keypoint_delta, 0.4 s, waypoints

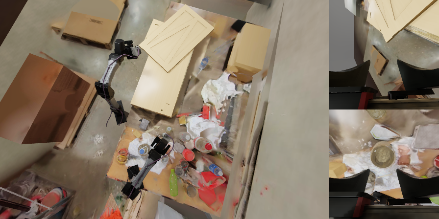R -42 1150 -132, 18 95 26, 81 1 -58, 87. L -282 983 692, 44 55 71, 18 72 -67, 87. Camera 1239, 0 99 16, 100 0 0

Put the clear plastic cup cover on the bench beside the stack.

R497506503501502496501499496 L501499500498502501498502501
